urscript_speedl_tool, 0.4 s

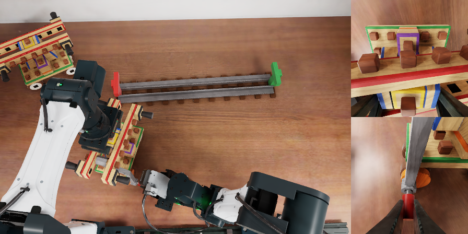R -92 846 111, -83 50 25, 28 -1 96, 14. L -169 714 212, 14 99 -4, 26 0 97, 64. Camera 898, -1 94 35, 100 1 0

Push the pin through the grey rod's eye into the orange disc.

speedl(in_tool([0.001, 0.001, -0.001, 0.00, 0.01, 0.00]), a=5) # right
rq_move(255) # right
speedl(in_tool([0.001, -0.002, 0.000, 0.00, 0.00, 0.00]), a=5) # left
rq_move(193) # left
